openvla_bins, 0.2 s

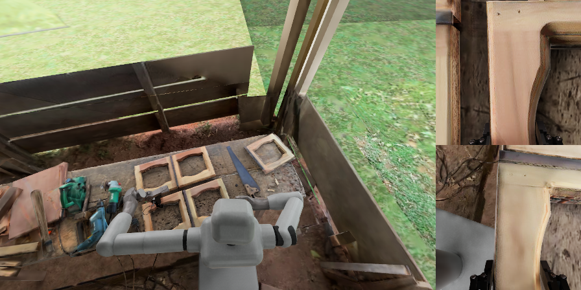R -23 504 1259, -59 54 60, -35 -84 41, 57. L -397 409 1327, 36 42 83, 36 76 -54, 54. Camera 1337, -2 -56 -83

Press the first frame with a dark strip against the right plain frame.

126 129 128 128 128 128 187 130 128 128 128 128 128 173
